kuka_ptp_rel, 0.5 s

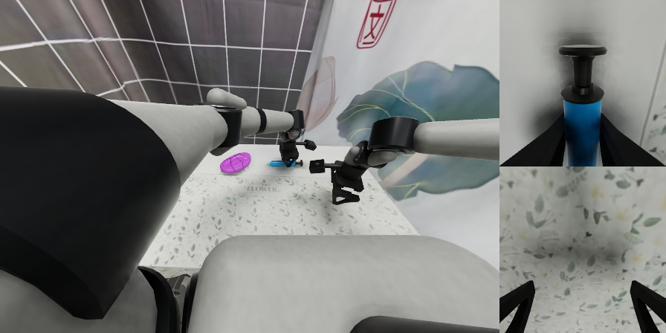R joints -75 77 -84 -135 27 63 -41, 335 -226 81, -1 0 -100, 94 -34 -1, 89. L joints -71 -8 -78 -55 23 47 -53, 532 -113 21, -1 -16 -99, -100 -1 2, 29. Torso joints 505. Base. Camera 65 62 484, 69 1 -72, 0 -100 -1

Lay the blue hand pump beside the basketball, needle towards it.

R: PTP_REL {A1 -0.97, A2 -0.30, A3 -0.34, A4 0.56, A5 0.14, A6 -0.39, A7 0.23}
L: PTP_REL {A1 0.88, A2 0.03, A3 1.27, A4 -0.40, A5 -2.36, A6 0.47, A7 -0.53}
L: GRIP(11.6)
